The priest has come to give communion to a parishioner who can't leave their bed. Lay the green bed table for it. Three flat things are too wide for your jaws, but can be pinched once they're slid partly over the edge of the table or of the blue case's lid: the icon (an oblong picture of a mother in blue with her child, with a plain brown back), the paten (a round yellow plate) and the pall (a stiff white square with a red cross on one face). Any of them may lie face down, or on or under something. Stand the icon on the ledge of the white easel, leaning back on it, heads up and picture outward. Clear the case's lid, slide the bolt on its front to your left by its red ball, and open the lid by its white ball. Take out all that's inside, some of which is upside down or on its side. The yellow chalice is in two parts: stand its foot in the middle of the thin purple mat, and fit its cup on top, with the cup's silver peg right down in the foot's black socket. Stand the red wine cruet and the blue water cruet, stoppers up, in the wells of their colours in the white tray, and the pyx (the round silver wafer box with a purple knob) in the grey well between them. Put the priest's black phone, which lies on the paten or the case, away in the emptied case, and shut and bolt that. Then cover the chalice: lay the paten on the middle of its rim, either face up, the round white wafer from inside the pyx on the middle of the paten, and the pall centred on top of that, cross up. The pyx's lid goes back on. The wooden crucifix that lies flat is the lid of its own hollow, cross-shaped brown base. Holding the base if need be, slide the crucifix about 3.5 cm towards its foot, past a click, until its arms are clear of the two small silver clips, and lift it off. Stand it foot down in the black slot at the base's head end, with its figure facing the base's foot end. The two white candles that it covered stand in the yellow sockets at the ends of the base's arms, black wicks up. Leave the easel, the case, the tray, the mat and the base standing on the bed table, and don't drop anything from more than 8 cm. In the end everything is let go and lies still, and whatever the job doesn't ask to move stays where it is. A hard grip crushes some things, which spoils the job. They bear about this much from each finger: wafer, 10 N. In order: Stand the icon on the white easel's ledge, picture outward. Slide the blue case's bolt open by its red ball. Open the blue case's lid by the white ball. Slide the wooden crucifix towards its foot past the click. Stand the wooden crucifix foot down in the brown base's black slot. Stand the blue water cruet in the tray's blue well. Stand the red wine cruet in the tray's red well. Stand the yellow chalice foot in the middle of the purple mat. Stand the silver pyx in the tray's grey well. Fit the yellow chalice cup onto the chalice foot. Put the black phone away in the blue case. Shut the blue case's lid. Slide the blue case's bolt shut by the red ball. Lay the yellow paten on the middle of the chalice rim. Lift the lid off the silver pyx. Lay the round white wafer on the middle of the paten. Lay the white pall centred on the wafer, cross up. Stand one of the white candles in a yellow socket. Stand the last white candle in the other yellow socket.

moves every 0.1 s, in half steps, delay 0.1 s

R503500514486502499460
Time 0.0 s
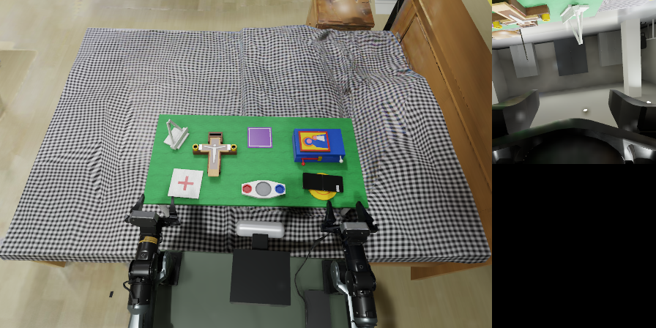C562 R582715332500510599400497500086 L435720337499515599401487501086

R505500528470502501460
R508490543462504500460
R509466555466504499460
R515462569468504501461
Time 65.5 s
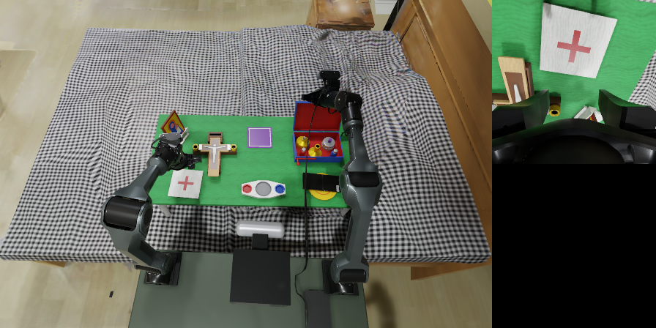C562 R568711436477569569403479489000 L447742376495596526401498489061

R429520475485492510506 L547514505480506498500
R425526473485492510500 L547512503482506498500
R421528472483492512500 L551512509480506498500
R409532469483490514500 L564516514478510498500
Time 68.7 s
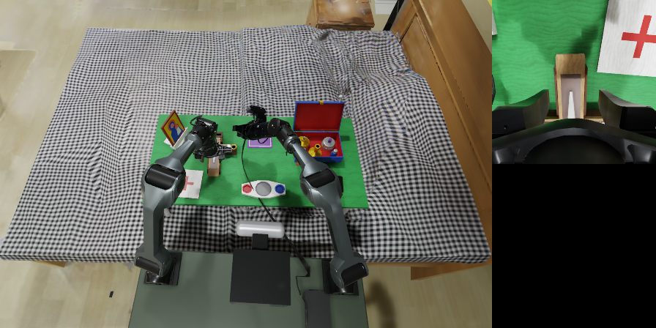C562 R497746415439571537421441483000 L472752387499600503400499499061

R475532474488492503500
R473526474490492505500
R474524476490492505500
R478518476492492503500
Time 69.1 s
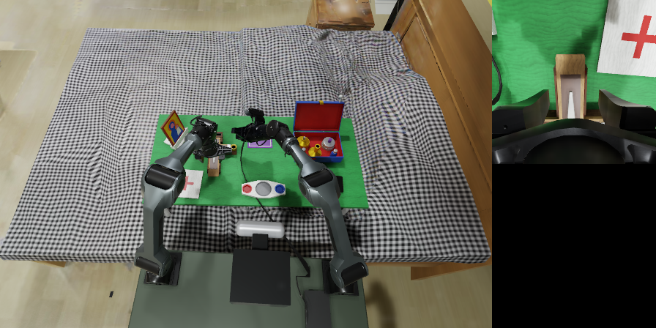C562 R496750415439571535422440483000 L472752387499600503400499499061

R480518476490492503500
R482512476492492503500
R484510475492492503500
R484510477492492501500
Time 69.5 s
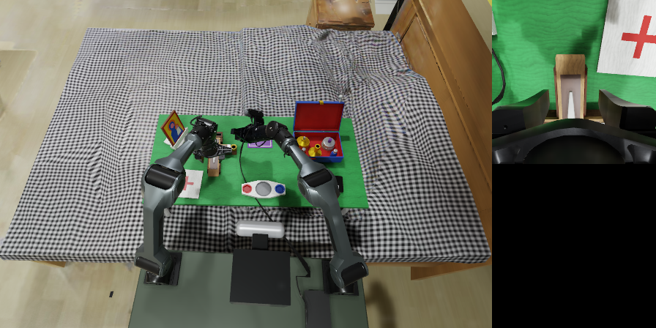C562 R495751415438570535422440483000 L472752387499600503400499499061

R484512475492492501500
R486510477492492501500
R490506481492494501500
R495504488496496500500
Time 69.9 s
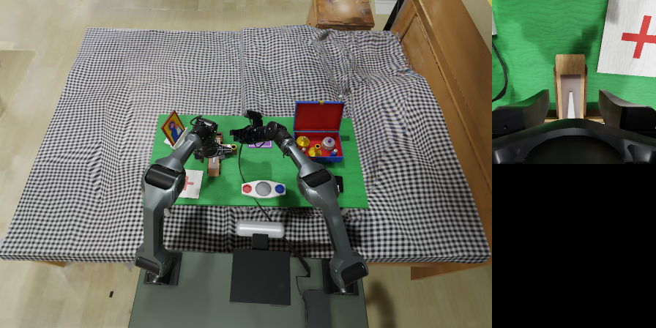C562 R493752413437571532423439483000 L472752387499600503400499499061

R498500496
hold
hold
R498514500 L505522508
R496532500 L509542513500500498500
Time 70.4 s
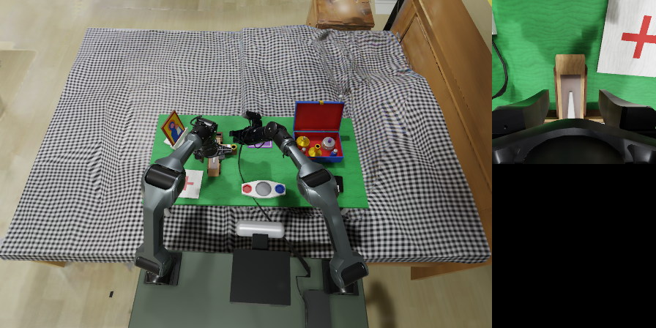C562 R493752412436571530423439483000 L472752387499600503400499499061

R498544500498500500500 L509554513496500496500
R500550502 L509560513492500497500
R502536502 L505554510486500499500
R504520504 L501546512484498500500
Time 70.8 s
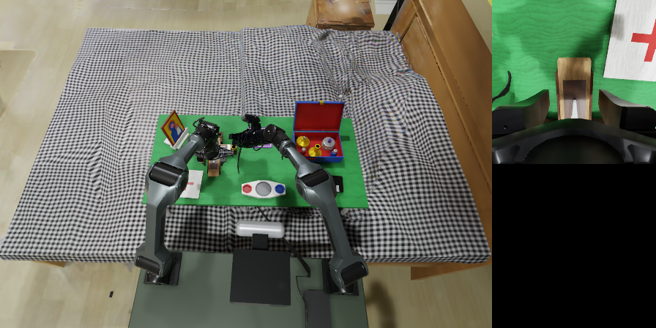C562 R492757411436571529424438482000 L474760388500600500400500500061

R508526495498500496500 L497528508488498499500
R509536489495498492500 L494516501490498499500
R513544487495496490500 L492506501494498501500
R511538487495498492500 L494504501
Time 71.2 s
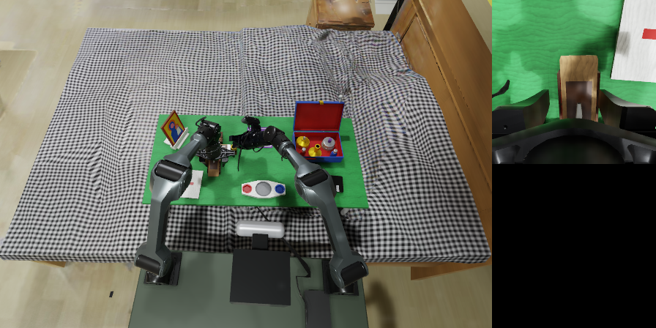C562 R492760411436572528423439483000 L475764389500600495400500500061

R511536485495496492500 L494504501
R512542483493496491500 L494504499
R514548481491496489500 L494504499
R514552479491496489500 L496502500
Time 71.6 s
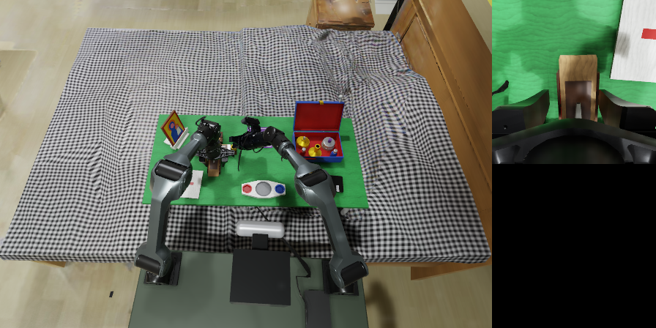C562 R492761411437572528423439482000 L475764389500600494400500500061

R516556476489496489500
R518562474489494487500
R517566472487494487500
R517566472487494487500
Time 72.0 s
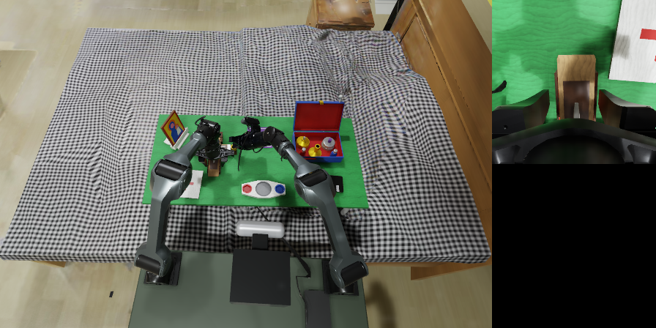C562 R492761411437572528422440481000 L474764389500600493400500500061

R517564472487496487500
R517564472487496487500
R517564472487496489500
R517564472487496489500
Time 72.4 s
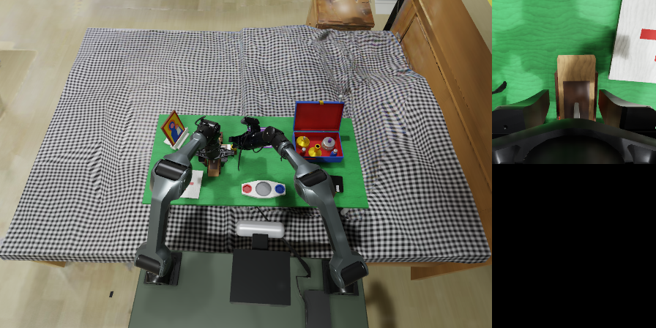C562 R492761411437573528422440481000 L474764389500600493400500500061

R517564472487496489500
R517564472487494489500
R517564472487494489500
R517564472487494489500 L500500500500500500460
R517564472487496489500 L500500500500500500460
R517564472487496489500 L500500500500500500460
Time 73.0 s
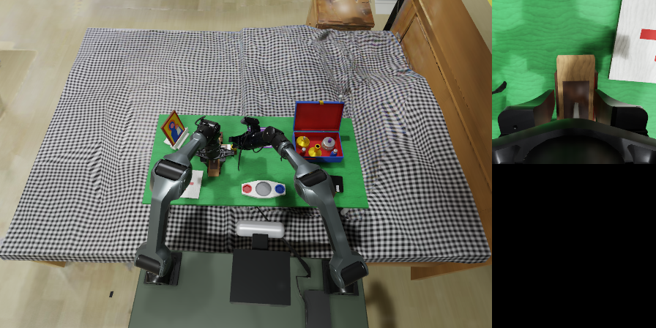C562 R492761411437573528422440481000 L474764389500600493400500500038

R517564472487496489500 L500500500500500500472
R517564472487496489500 L500500500500500500486
R517564472487496489500
R517564472487496489500
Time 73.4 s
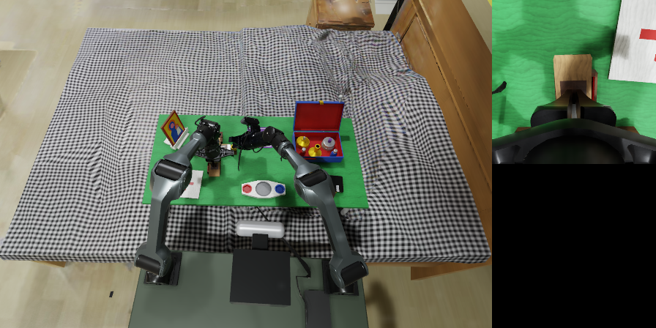C562 R492761411437573528422440481000 L474764389500600493400500500004

R517564472487496489500
R517564472487496489500
R517564472487496489500
R517564472487496489500
R517564472487496489500
R517562472487496489500
R517562472487496489500
R517562472487496489500
R517562472487496489500
R517562472487496489500 L500500500500500500540
R517562472487496489500 L500500500500500500540
R517562472487496489500 L500500500500500500535
R517562472487496489500 L500500500500500500516
R517562472487496489500
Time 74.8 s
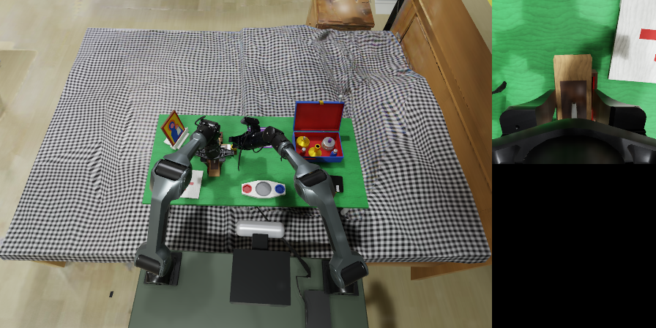C562 R492761411437573528422440481000 L474764389500600493400500500047

R517562472487496489500
R517562472487496489500
R517562472487496489500
R517562472487496489500
R517562472487496489500
R517562472487496489500
R517562472487496489500
R517562472487496489500 L500506500
R517562472487496489500 L500510500
R517562472487496489500 L500514500
R517562472487496489500 L500518502
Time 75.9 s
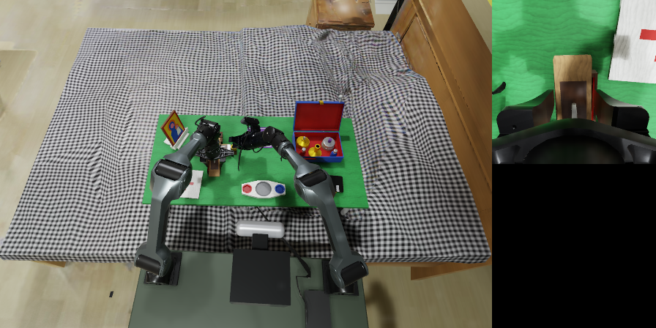C562 R492761411437573528422440481000 L474765389500600493400500500049

R517562472487496489500 L500514502
R517562472487496489500 L500510502
R517562472487496489500 L500506502
R517562472487496489500 L500506502
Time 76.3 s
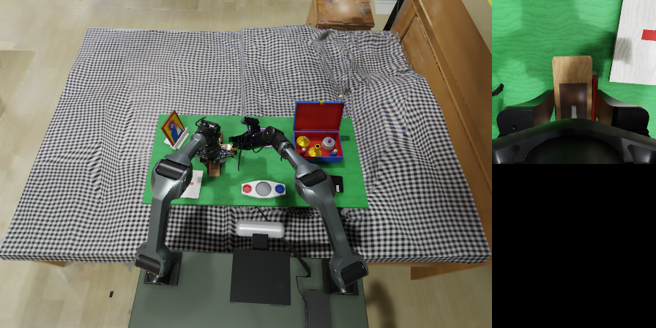C562 R492761411437573528422440481000 L474766389500600492400500500049

R517562472487496489500 L500506500
R517562472487496489500 L500504500
R517562472487496489500 L500504500
R517562472487496489500 L500504500
R517562472487496489500 L500504500
R517562472487496489500
R517562472487496489500 L498496500
R517562472487496489500 L496490502
R517562472487496489500 L496490502
R517562472487496489500 L496492502
R517562472487496489500 L498492504
R517562472487496489500 L498492504
R517562472487496489500 L498492504
R517562472487496489500 L498492504
R517562472487496489500 L498492504
R517562472487496489500 L498492502
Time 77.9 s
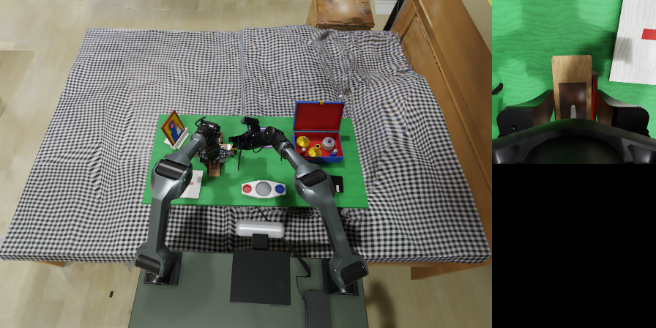C562 R492761411437573528422440481000 L474766389500600493400500499049

R517562472487496489500 L500494500
R517562472487496489500 L500496498
R517562472487496489500 L500496498
R517562472487496489500 L500496498
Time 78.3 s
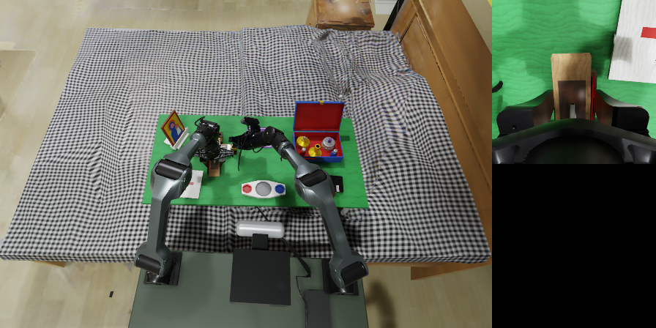C562 R492761411437573528422440481000 L474766390500600493400500499049

R517562472487496489500
R517562472487496489500
R517562472487496489500
R517562472487496489500
R517562472487496489500 L500498500500498500460
R517562472487496489500 L500498500500498500460
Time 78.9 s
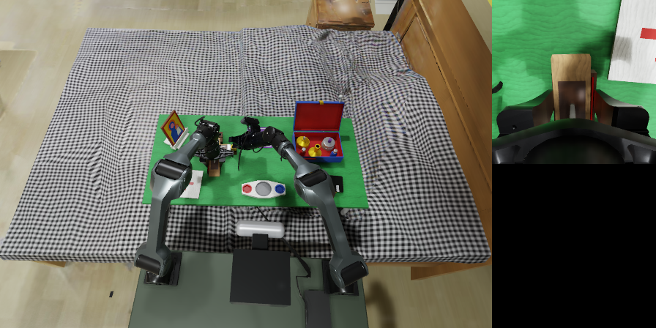C562 R492761411437573528422440481000 L474766389500600493400500499046

R517562472487496489500 L500498502500500500460
R517562472487496489500 L500498502500500500460
R517562472487496489500 L502498502500500500460
R517562472487496489500
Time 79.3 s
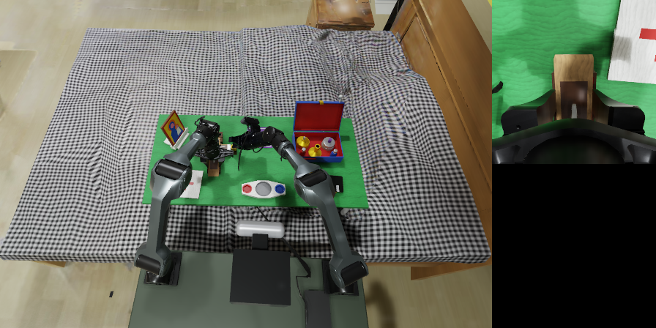C562 R492761411437573528422440481000 L473765389500600492400500499043

R517562472487496489500
R517562472487496489500
R517562472487496489500
R517562472487496489500
R517562472487496489500
R517560472487496489500
R517562472487496489500
R517562472487496489500 L499502492
R517562472487496489500 L500504484
R517562472487496489500 L500506476
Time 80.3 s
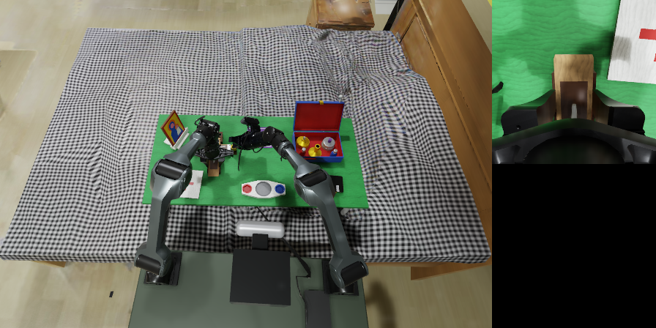C562 R492761411437573528422440481000 L473765389500600493400500499043

R517562472487496489500 L499506470
R515560472487496489500 L501504466
R518560474487496489500 L502504460
R518560474487496489500 L502502456
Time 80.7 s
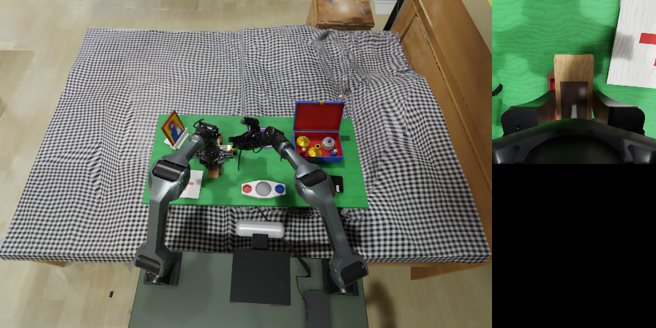C562 R492761411437573528422440481000 L473766387501600495400501499043

R518560476487496489500 L504502455
R520560478487498489500 L502502458494504503490
R520560482489498491500 L502502456492504503490
R523558486489500491500 L502500456492506503490
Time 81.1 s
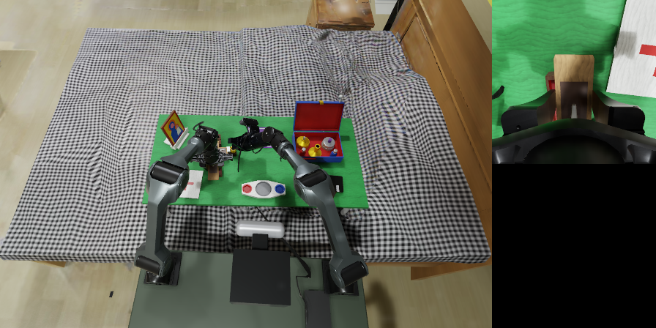C562 R492761409437573526422440480000 L473766385501600497400501496043

R523560488491500489500 L501500454492506503490
R525560489491502491500 L502500458490508503490
R525560493491502491500 L502500462490508503490
R528560495491504491500 L502500464490510503490
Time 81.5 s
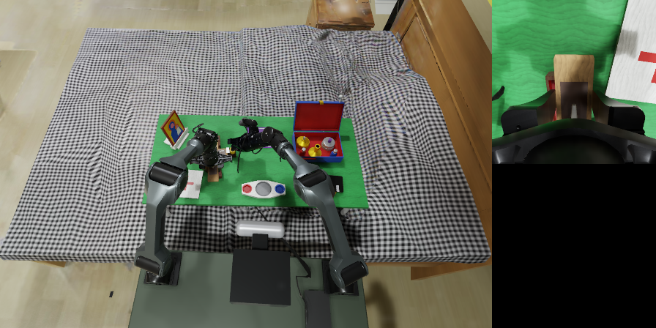C562 R491761408437574524423440479000 L473765383501600498400501494043

R528560495491504491500 L502500464490510503490
R528560495491504491500 L505500465490510503490
R528560495491504491500 L505500465490510503490
R528560495491504491500 L503500466490510503490
R528560495491504491500 L503500466490510503490
R518538498493502493500 L509498471484498502514
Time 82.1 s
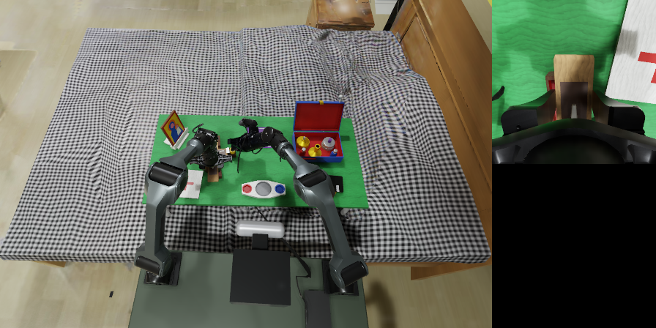C562 R491761408437574524423440479000 L473765383502600498400501494043

R510518499498502496500 L514494477478488500510
R506502499 L514494475478488502508
R504490502500500498500 L510506481484492502500
R502480500 L504516481490496501500
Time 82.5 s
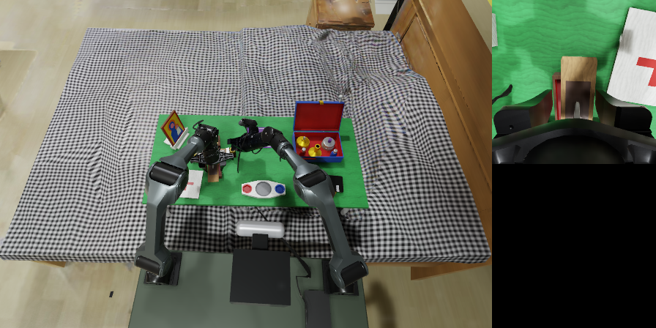C562 R491761408437574524422441479000 L474762382502600492400501490053

R502478502 L504518483492500501500
R502470504 L502518484492500501500
R502466504 L503518486492500503500
R503462506 L503516486494500503500
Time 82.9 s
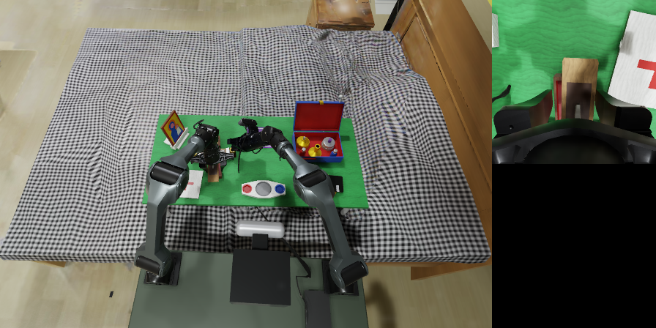C562 R491761407438575522421442480000 L475763382502600491401501489053

R503458506 L501510490
R503452508504502504500 L499504494
R503448510505502506500 L498504496
R503450512507502505500 L498502496
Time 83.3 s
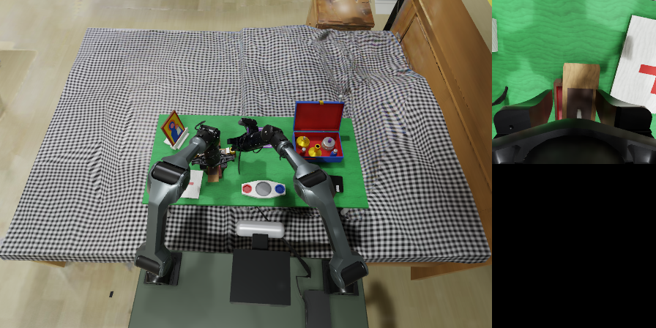C562 R491759406438576521421442480000 L475764381501599489401500490053

R505458512504502504500
R505462514504504504500
R505466514504504504500
R506466516506504503500
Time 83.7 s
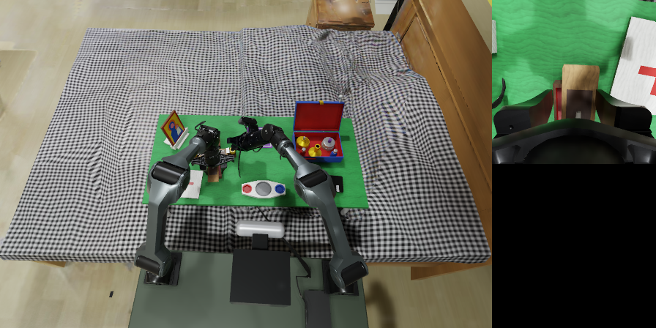C562 R491757406438576521422441480000 L475764380501599488401500490053

R506466516506504503500
R506468516506504503500
R505472514504504504500
R503482510
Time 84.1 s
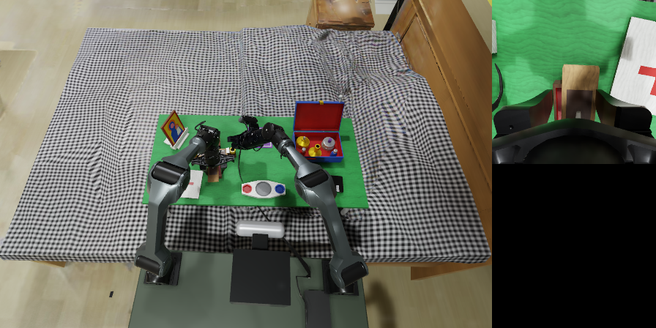C562 R492755407438575522422441479000 L475764380501599488401500490053

R501490506
R498496504
hold
hold
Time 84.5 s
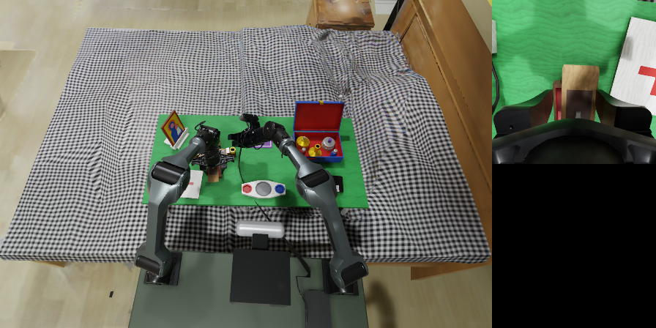C562 R492753408437574523422441480000 L475764380501599488401500489053

R500504500
R500504500
R500504500
R500504498
R500504498
R500504500
R500504500
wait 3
R493504511514494501500 L500502496498498500500
R486504521528486501500 L499506492498496500500
R479506528538482502500 L499506492
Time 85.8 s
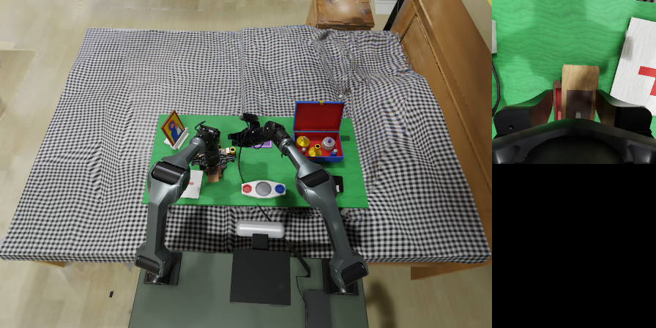C562 R492753409437573525423441476000 L475764380501599488401500489053

R475508529542480502500 L499504494
R475508529542480502500 L499504494
R471504527544478502500 L499504494
R468502525545478504500 L500504496
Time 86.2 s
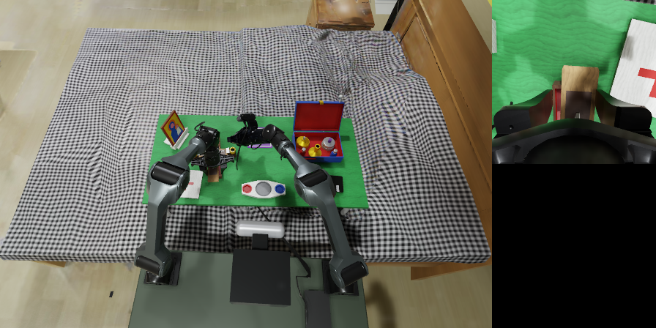C562 R489755415432565534427448456000 L475764380501599489401500488053

R468500525543476504500 L500504496
R466498521543476504500 L500504496
R464494520545476504500 L500504496
R463490516543478504500 L500504496
